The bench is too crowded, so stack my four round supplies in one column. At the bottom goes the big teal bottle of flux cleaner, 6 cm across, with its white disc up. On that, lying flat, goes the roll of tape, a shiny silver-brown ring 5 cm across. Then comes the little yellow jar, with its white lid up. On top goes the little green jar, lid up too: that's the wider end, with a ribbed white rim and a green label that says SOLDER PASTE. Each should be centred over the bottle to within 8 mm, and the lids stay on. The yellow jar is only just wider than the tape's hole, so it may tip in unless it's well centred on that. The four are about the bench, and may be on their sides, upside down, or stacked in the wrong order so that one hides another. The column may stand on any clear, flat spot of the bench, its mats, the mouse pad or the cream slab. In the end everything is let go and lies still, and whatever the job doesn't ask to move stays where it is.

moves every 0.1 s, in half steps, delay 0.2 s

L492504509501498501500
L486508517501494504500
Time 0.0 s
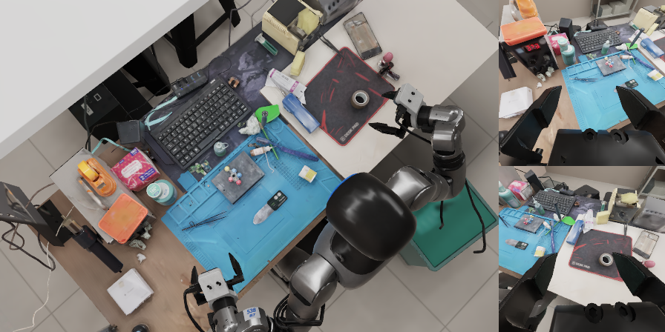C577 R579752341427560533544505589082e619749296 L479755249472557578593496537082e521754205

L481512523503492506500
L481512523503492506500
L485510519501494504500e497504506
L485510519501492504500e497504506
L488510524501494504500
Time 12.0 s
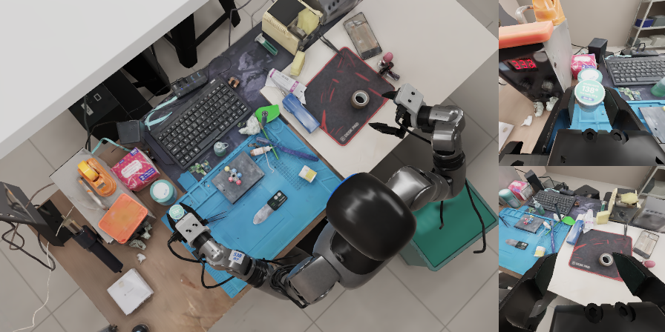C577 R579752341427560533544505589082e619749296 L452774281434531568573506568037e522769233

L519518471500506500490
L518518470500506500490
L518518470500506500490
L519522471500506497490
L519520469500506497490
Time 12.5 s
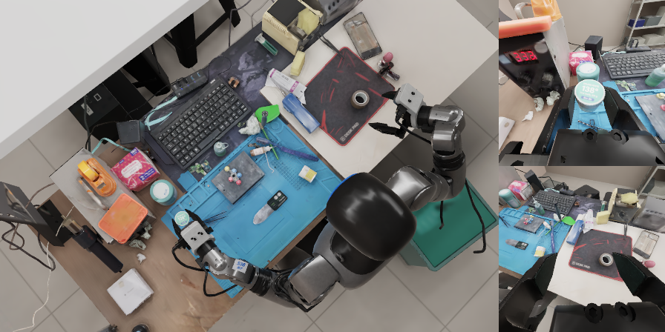C577 R579752341427560533544505589082e619749296 L456776277438530572577506564037e525769229

L514516474
L512518476500502497490
L514522474501504496490
L516528471500504494490
L515526473500504494490
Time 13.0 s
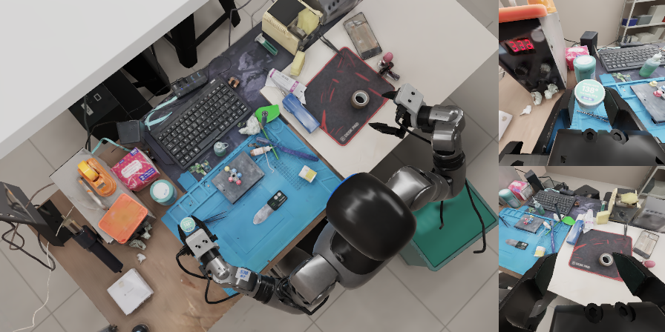C577 R579752341427560533544505589082e619749296 L459779273442531575580506559037e528769225

L514522474
L514522474499502496490
L511520474499502496490
L512522476
L509518476500500497490
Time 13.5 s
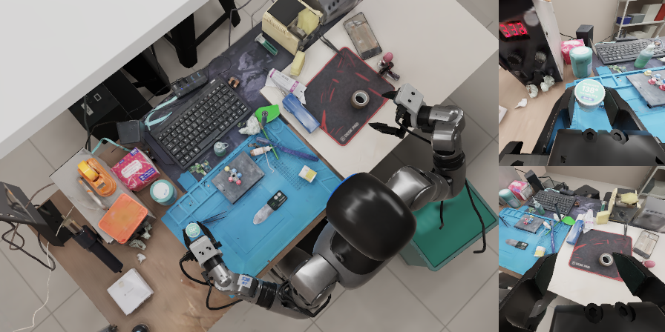C577 R579752341427560533544505589082e619749296 L462783270446532578583504555037e531768223

L508516477
L507516479500500494490
L505518480
L505518480500500494490
L504516482
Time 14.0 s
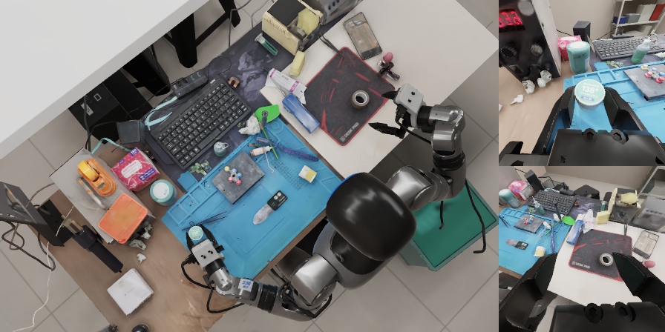C577 R579752341427560533544505589082e619749296 L464786269449532580585502553037e531768222

L504516482497500497490
L502514480
L504514482
L504514482499498496490
L504516482
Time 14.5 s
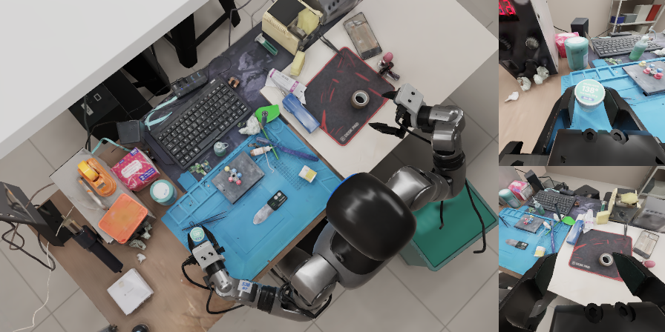C577 R579752341427560533544505589082e619749296 L465788268451533581586501551037e531767221

L504516482497500494490
L504512482
L503512483
L503514483
L504514482499498496490
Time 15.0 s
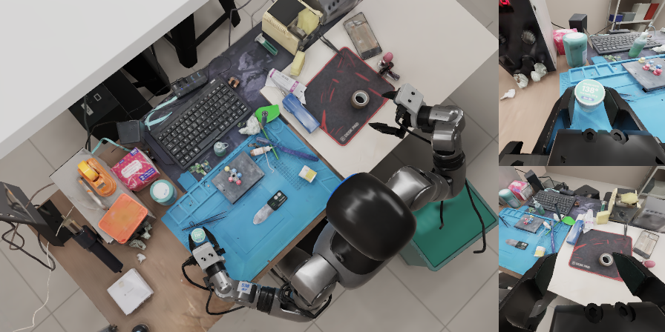C577 R579752341427560533544505589082e619749296 L465790268453534582587500550037e531767221

L503512483
L503510483
L501508484
L501504484
L501504484
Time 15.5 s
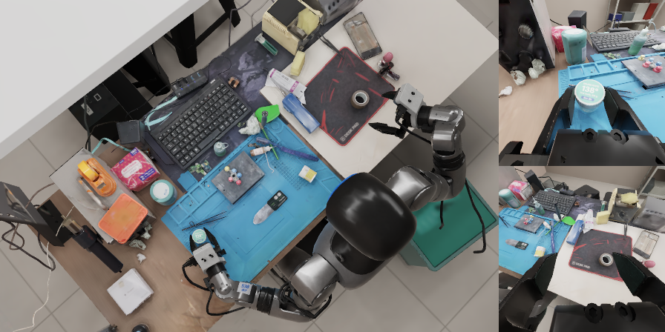C577 R579752341427560533544505589082e619749296 L466791267454534582587499549037e531767221

L501504484
L501504484
L500502489
L498502493
L499500496
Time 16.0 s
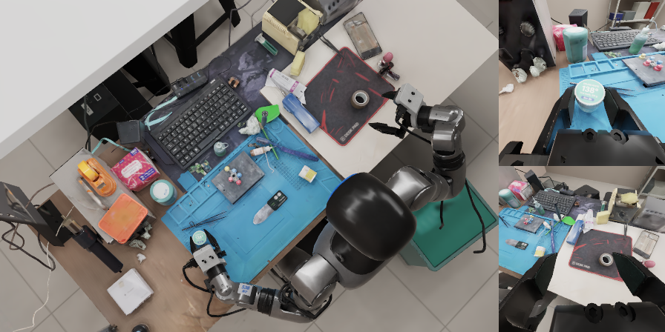C577 R579752341427560533544505589082e619749296 L466792266454535581587499550037e531767221

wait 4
L500504500
L500508500
L500508500
L501508501
L500508503
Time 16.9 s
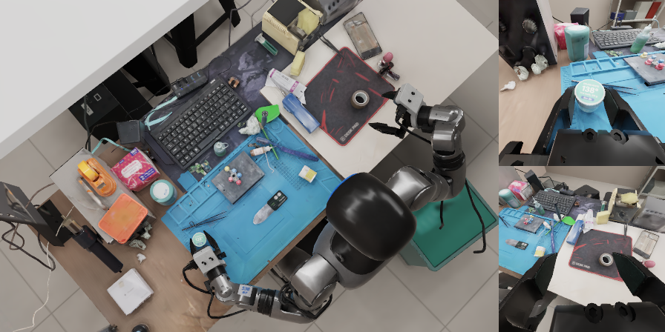C577 R579752341427560533544505589082e619749296 L466793265453535581586498551037e532767221

L501508504
L501510504
L501510504
L501510504
L503510506
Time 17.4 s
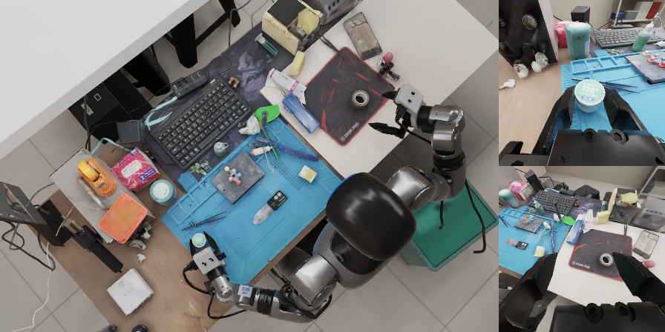C577 R579752341427560533544505589082e619749296 L465794265453535581586499551037e531767221

L504510504
L503510506
L503508506
L504508507
L504510507
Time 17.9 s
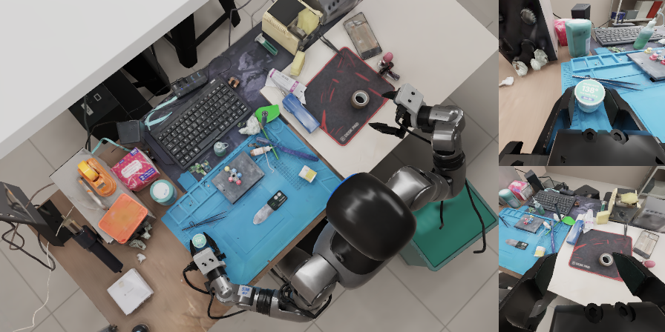C577 R579752341427560533544505589082e619749296 L465796264452535581586499551037e531767221

L504510507
L504514507
L506516506
L500500500500500500490
L500500500
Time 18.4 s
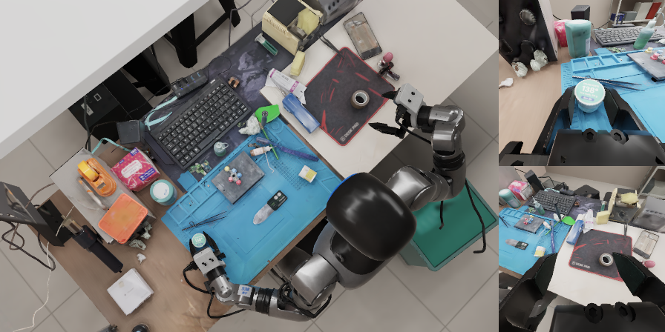C577 R579752341427560533544505589082e619749296 L465796265452533581586500551037e531767222

hold
hold
hold
L500502500499500501523
L500502500499500501523
L501502501500500500519
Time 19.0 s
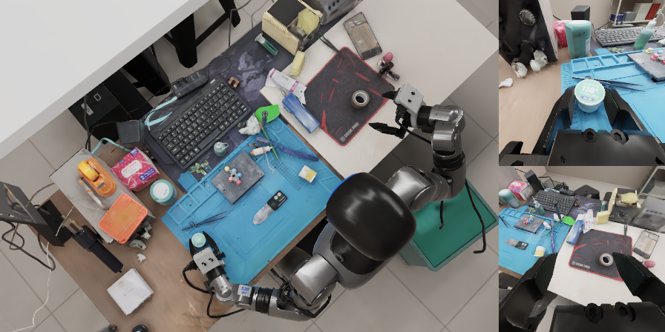C577 R579752341427560533544505589082e619749296 L465796265452533581586499551037e530768222

hold
hold
hold
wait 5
L510482484500500500524
L518462467500500500524
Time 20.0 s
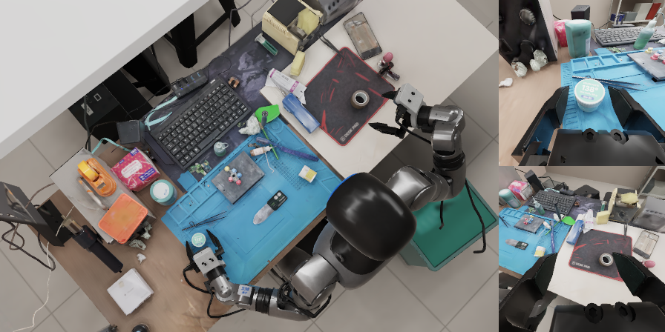C577 R579752341427560533544505589082e619749296 L465796265452533581586499551058e531768222

L494440494501490501514
L464430535504480501500
L461448549503482500500
L475478537499488499500
L484498526497492497500
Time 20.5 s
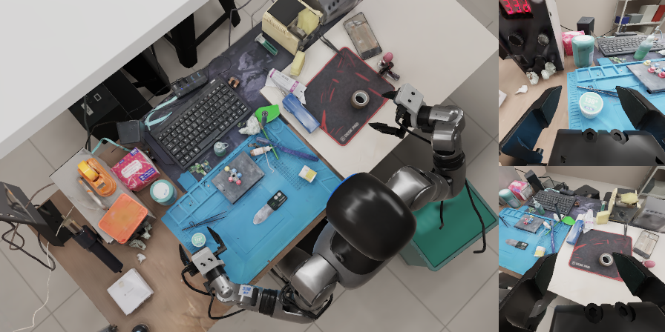C577 R579752341427560533544505589082e619749296 L463787266447532578583500556081e532767221

L484498526499492499500
L485498527499492499500
L484496529499494499500
L484496529499494499500
L485498527
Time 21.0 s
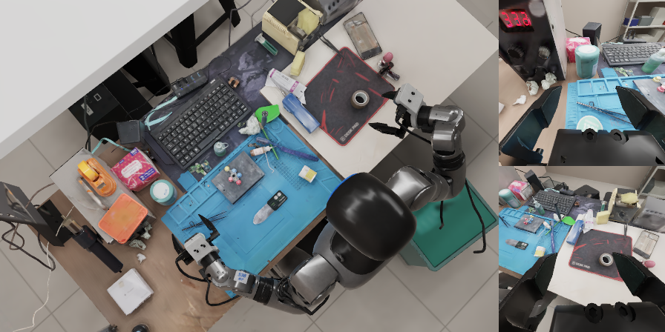C577 R579752341427560533544505589082e619749296 L458784272442533574578499562081e529769226

L488504524499490499500
L491508527499488499500
L492508526499486499500
L492506523497488500500
L493506521497490500500
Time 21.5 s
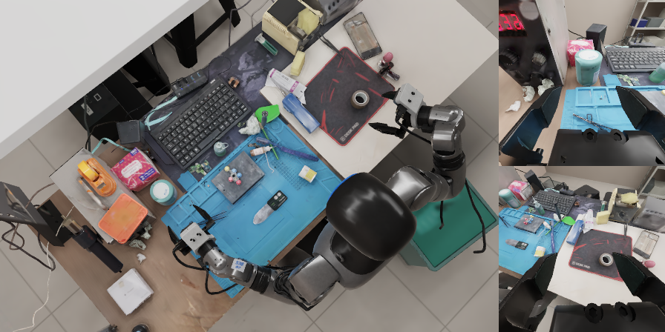C577 R579752341427560533544505589082e619749296 L455784278437533570574499568081e526770231

L493504521497492500500
L496506521499494499500
L498504520500494500500
L497504517
L497500517500496500500
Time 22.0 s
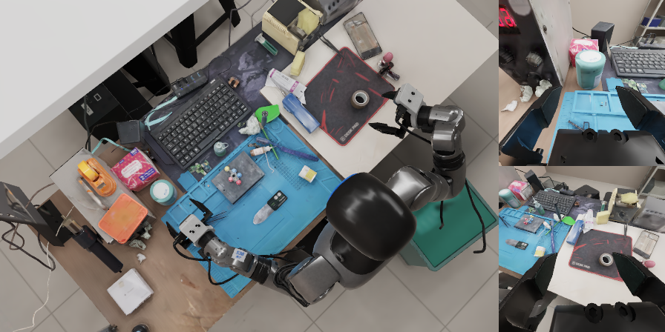C577 R579752341427560533544505589082e619749296 L453785281432534564568499573081e526770235

L497496517499494501500
L499494518
L497494517499496501500
L497492517501496501500
L499494516
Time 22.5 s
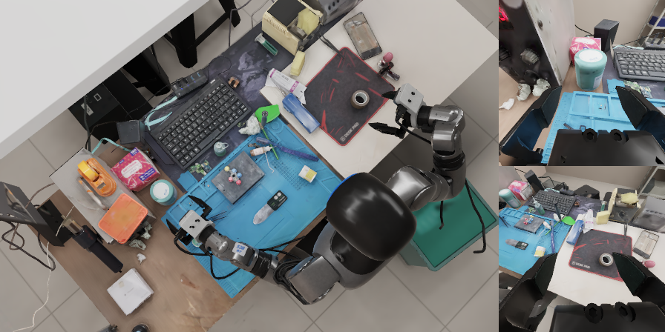C577 R579752341427560533544505589082e619749296 L452786283428535560564499577081e526771239

L499496516500498500500
L499496516499496501500
L500496517
L500498517500498500500
L499496518500498500500
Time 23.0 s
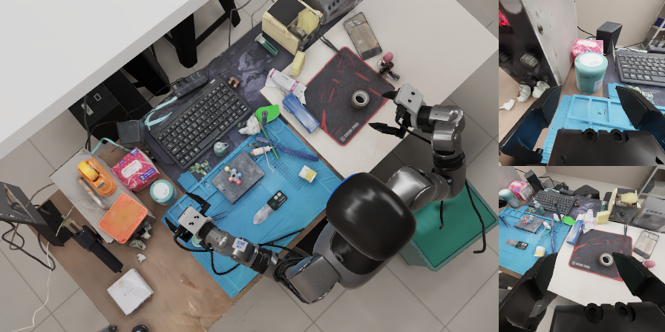C577 R579752341427560533544505589082e619749296 L451786284426535557561499580081e526771241

L500496520500496500500
L500496517
L500496517500498500500
L500494514
L503494514
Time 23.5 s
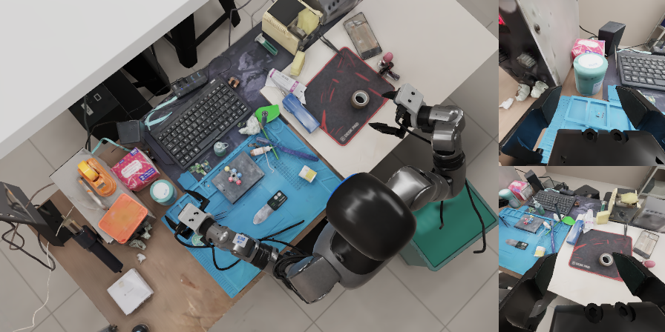C577 R579752341427560533544505589082e619749296 L451786286424535554558499582081e526771243

L503494511
L502494513
L502492513
L502492513
L503494508
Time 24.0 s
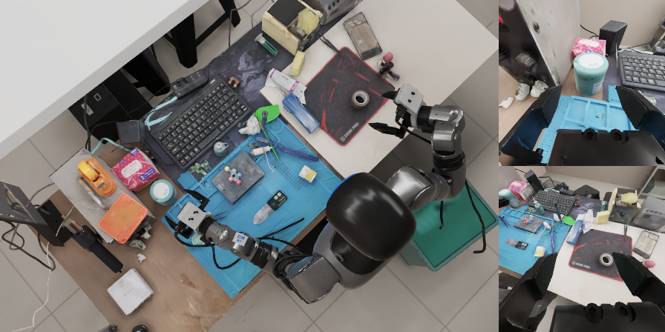C577 R579752341427560533544505589082e619749296 L451786286423536553557499582081e526770244

L503496506
L500496503
hold
hold
hold
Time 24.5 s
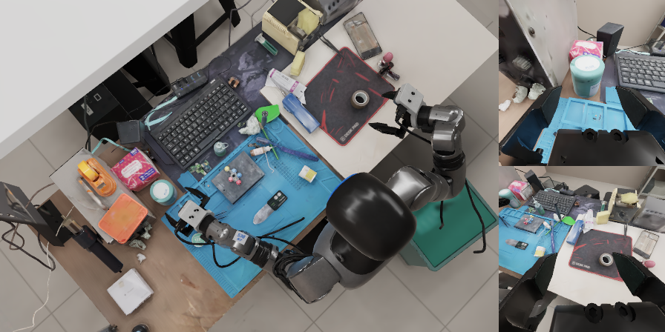C577 R579752341427560533544505589082e619749296 L451785288424535554557499582081e526770244

hold
L492504506
L480508512
L473514513
L473514508
L476514505
L476510505
L476508505
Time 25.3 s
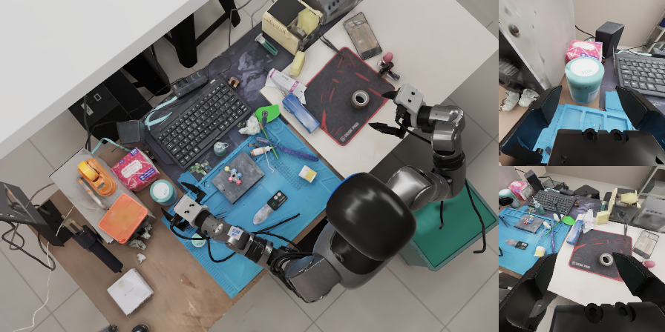C577 R579752341427560533544505589082e619749296 L448787291424535555558498581081e522769247

L479508505
L480506503
L483506500
L483502500
L483502500
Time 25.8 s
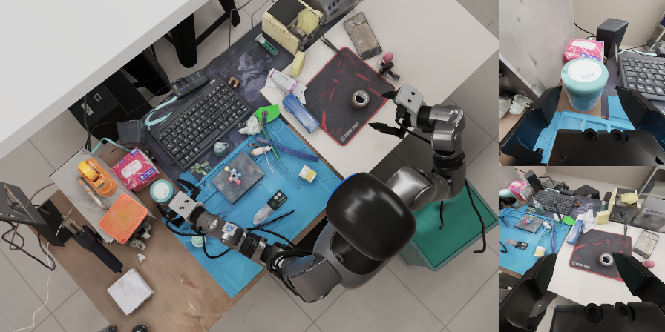C577 R579752341427560533544505589082e619749296 L445789294424536555558499581081e519768249

L483500500
L483502500
L484502499
L484500499
L487500499
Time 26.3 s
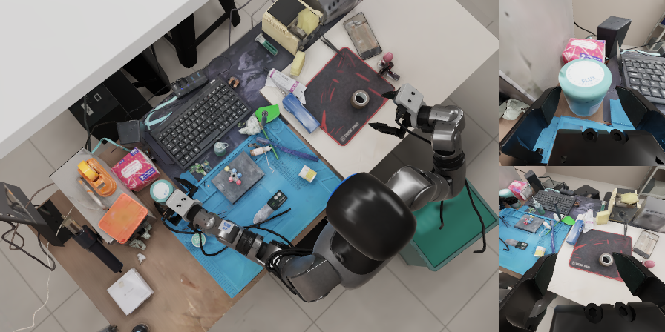C577 R579752341427560533544505589082e619749296 L442790295425536555558499581081e517767250

L487498499
L486498497
L484496499
L484496499
L486498497
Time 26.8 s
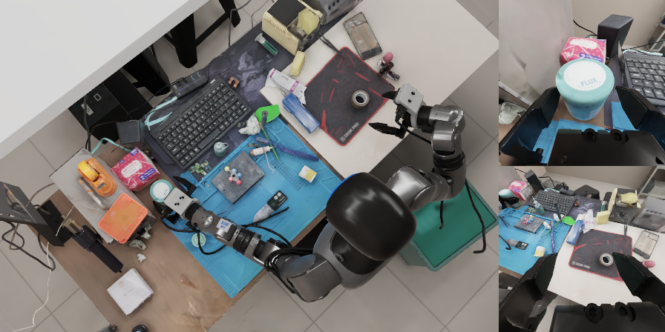C577 R579752341427560533544505589082e619749296 L441791296425536555558499581081e515767251

L486498497
L486498497
L486496497
L487496496
L487494496
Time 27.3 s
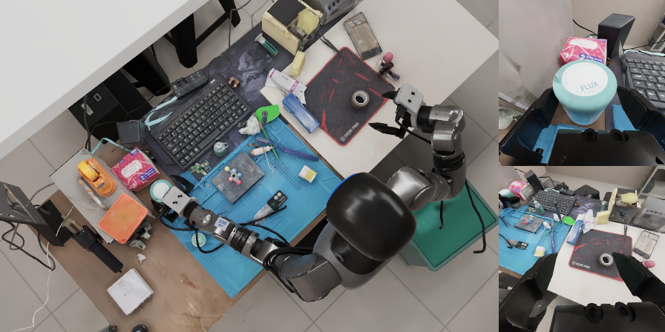C577 R579752341427560533544505589082e619749296 L440792297425536555559499581081e514766252

L490494496
L490494496
L490494496500498503460
L491494495500498503460
L493494496500498503460
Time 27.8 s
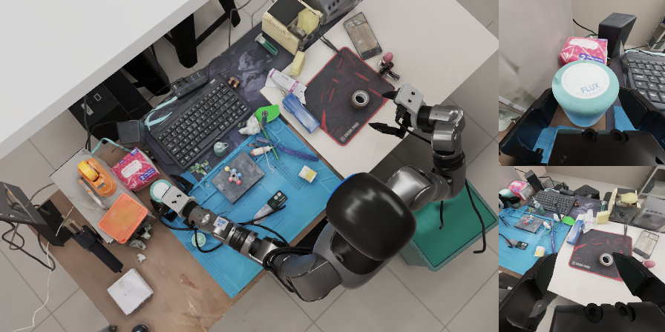C577 R579752341427560533544505589082e619749296 L439792297425536555558499581081e513765252

L496494499501500501460
L497494500501500501460
L497494500501500501460
L497494500
L499496501
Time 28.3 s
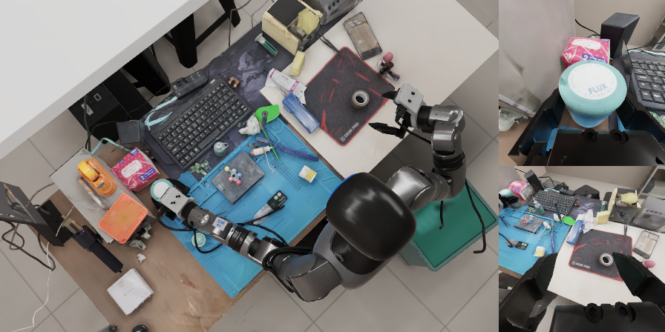C577 R579752341427560533544505589082e619749296 L438792297424536554558500582062e513765252

L499496501
L499496501
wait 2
L504478499500504500490
L510460496500510500490
L520462491500516500490
L530478492499518499490
L532486492499520499490
L532486492499520499490
L527488490499516499490
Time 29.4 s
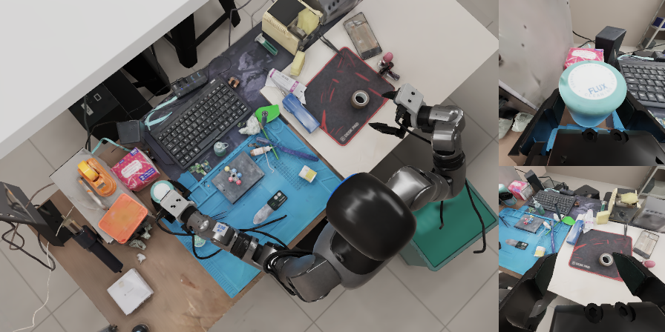C577 R579752341427560533544505589082e619749296 L441785295428535560564500577062e514767248

L530494490499514499490
L531500488500512497490
L535502487500512497490
L535502487500512497490
L535502487499514499490
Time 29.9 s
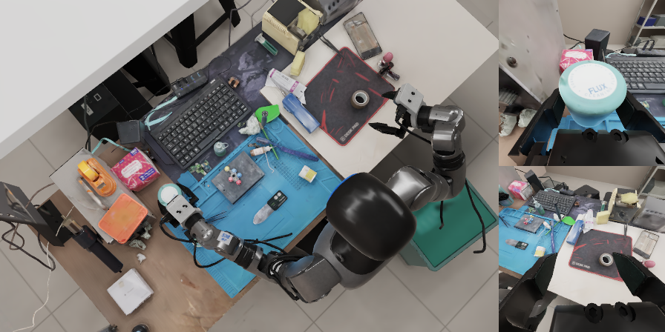C577 R579752341427560533544505589082e619749296 L447783292435535568572500569062e517768243

L534502485499514499490
L527504487499510499490
L527506487500508497490
L529506484500508497490
L534508482500510497490
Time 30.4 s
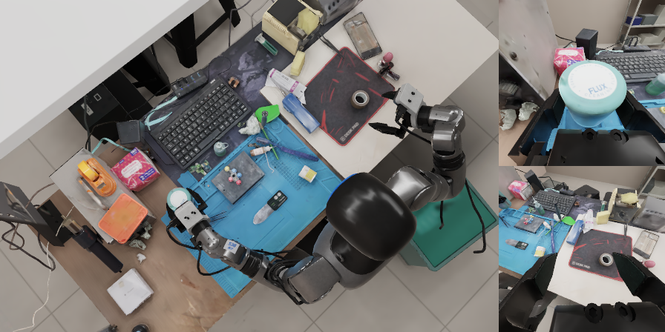C577 R579752341427560533544505589082e619749296 L453782290441534574578500562062e520769237

L534506482500510497490
L534506482500510497490
L534504482499510499490
L529504484499510499490
L529504484499510499490
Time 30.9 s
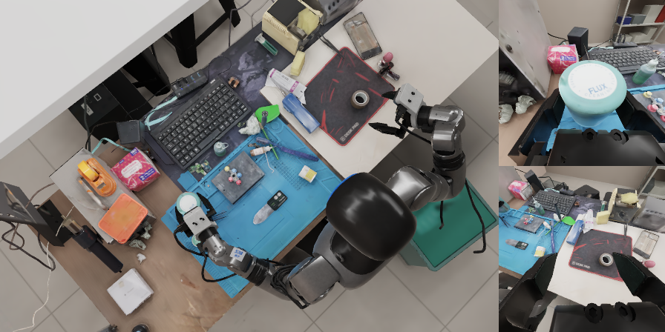C577 R579752341427560533544505589082e619749296 L460782287448534578583500556062e524770233

L531506482500510497490
L534506480500510497490
L534506480500510497490
L532504478499508499490
L531506477499508499490
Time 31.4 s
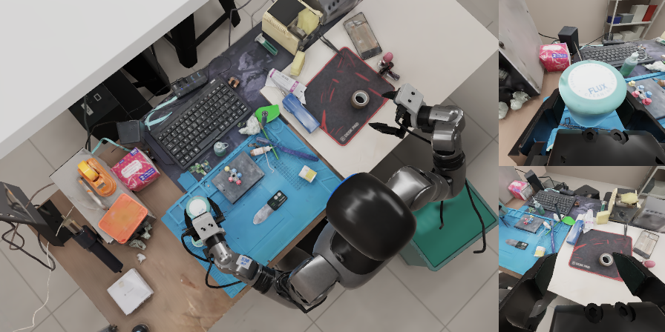C577 R579752341427560533544505589082e619749296 L465782285454534582587500549062e527769229

L526506478499508499490
L526506478499508499490
L526506478499508499490
L529508475499508499490
L531506477500508497490
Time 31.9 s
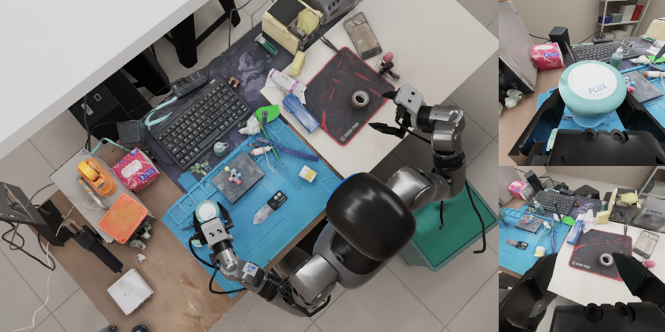C577 R579752341427560533544505589082e619749296 L473782282461534586591500541062e531768224

L531506474499508496490
L529506475499508496490
L525508477497506497490
L524510478499506499490
L521510478499508499490
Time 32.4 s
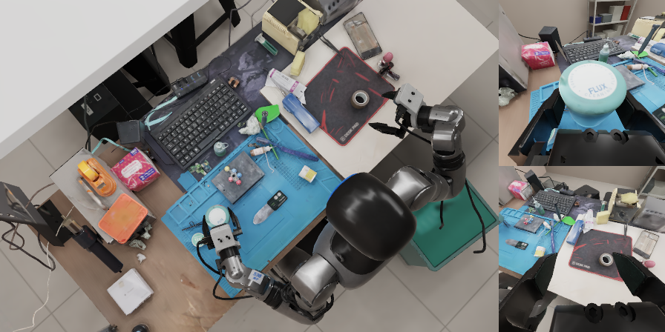C577 R579752341427560533544505589082e619749296 L479782280469534589594500533062e534767220

L521512478499508496490
L518516478497506494490
L517516477497504494490
L515516479496504496490
L512514479497504497490
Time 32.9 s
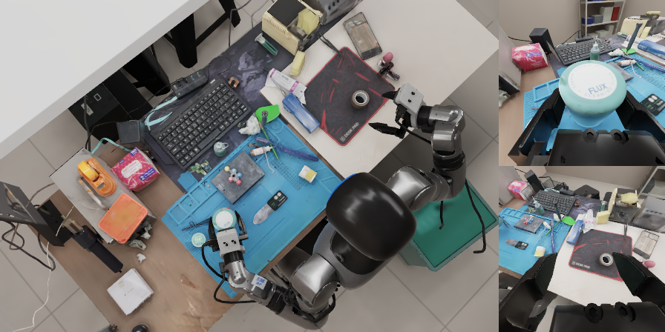C577 R579752341427560533544505589082e619749296 L484782278476533591597501525062e536765217

L511514480496504496490
L511514480497502494490
L508514480497500494490
L507516481497500494490
L505518483497500494490
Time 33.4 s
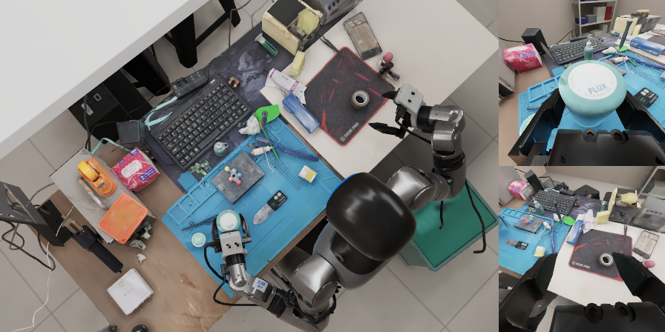C577 R579752341427560533544505589082e619749296 L487782277481533593598501519062e537765216

L504518482496502496490
L504518482496502496490
L505518483496502496490
L505518483497500494490
L505518483497500494490
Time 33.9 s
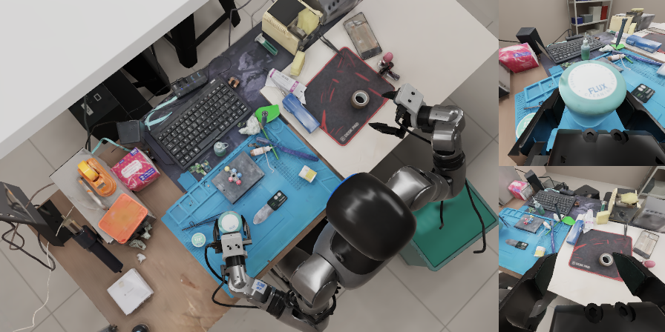C577 R579752341427560533544505589082e619749296 L488784276485533593599502515062e536764215

L505518483497502494490
L507518484497502494490
L507518484497502494490
L507518484
L505516486
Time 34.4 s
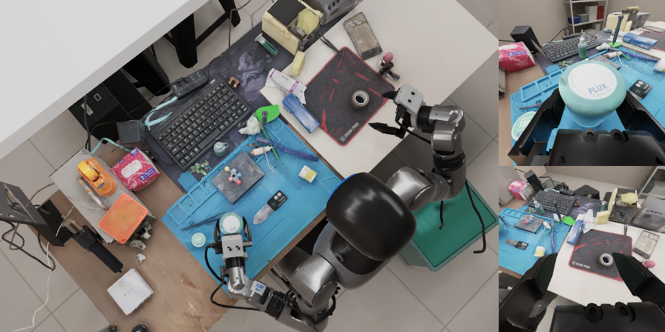C577 R579752341427560533544505589082e619749296 L489785276489533594599501511062e536764215

L503512486
L501512487497498494490
L501512487497498494490
L501512487497496494490
L501508487
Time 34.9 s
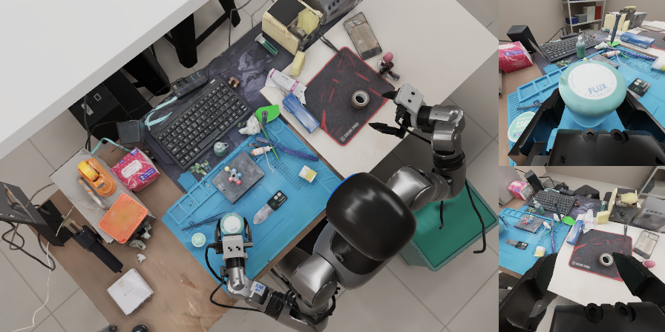C577 R579752341427560533544505589082e619749296 L489786275490533594600501510062e536764215

L500506492
L499502496
hold
hold
hold
